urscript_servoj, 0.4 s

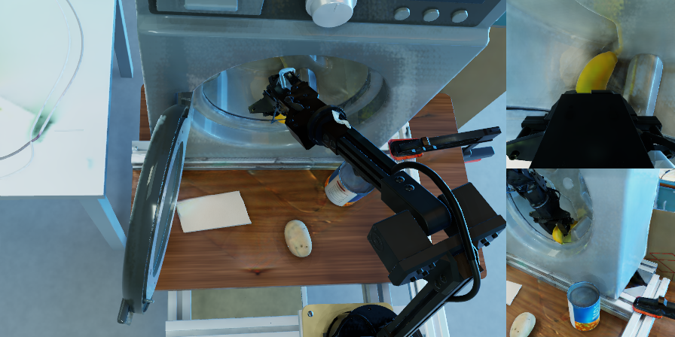R joints 22 16 21 -21 33 23, 359 107 129, 43 -4 -90, 21 -97 15, 26. Camera -2 250 817, 34 -14 -93, -3 -99 13
servoj([0.3869, 0.2790, 0.3678, -0.3586, 0.5752, 0.4073])
rq_move(125)

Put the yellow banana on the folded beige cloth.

servoj([0.4390, 0.0698, 0.5170, -0.2860, 0.5987, 0.3387])
rq_move(255)
